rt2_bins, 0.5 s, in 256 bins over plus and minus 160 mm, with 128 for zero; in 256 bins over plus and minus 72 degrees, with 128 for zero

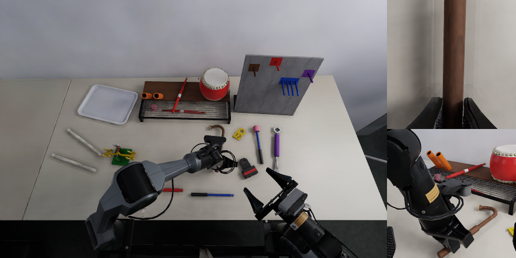R 145 -190 201, 77 62 -17, 62 -78 -5, 95. L 261 -79 29, 21 -20 -96, -20 -97 16, 14. Camera 0 0 850, 45 3 -89, 2 -100 -2

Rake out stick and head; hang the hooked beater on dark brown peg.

0 128 128 128 128 128 128 0 128 128 128 127 128 128 255
